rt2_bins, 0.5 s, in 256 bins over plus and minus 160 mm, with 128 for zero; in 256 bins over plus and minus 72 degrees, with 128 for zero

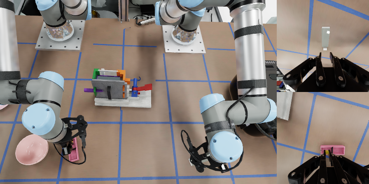R 652 -214 44, 0 0 -100, 97 26 0, 14. L 714 383 71, -9 33 -94, -97 -25 0, 35. Camera 826 17 823, -47 7 -88, 2 100 7

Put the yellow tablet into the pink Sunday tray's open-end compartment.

0 128 128 120 128 128 128 254 128 128 128 128 128 128 152
